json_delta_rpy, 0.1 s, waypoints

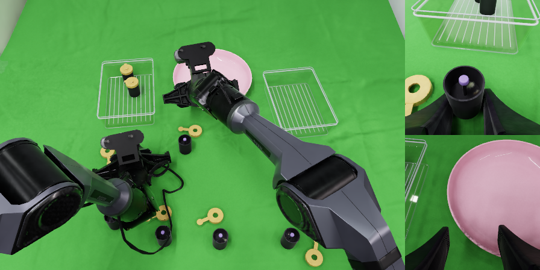R 563 25 79, 67 21 -71, 30 -95 1, 48. L 431 166 10, 82 29 -49, 33 -95 0, 27. Camera 9 -25 688, 57 4 -82, 6 -100 0

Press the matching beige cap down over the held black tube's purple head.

{"right": {"rotation": {"roll": 0.0, "pitch": 0.0, "yaw": 0.3}}, "left": {"position": {"x": -6.1, "y": -1.4, "z": 23.9}, "rotation": {"roll": -0.1, "pitch": 1.3, "yaw": -0.1}, "grip": 0.13}}
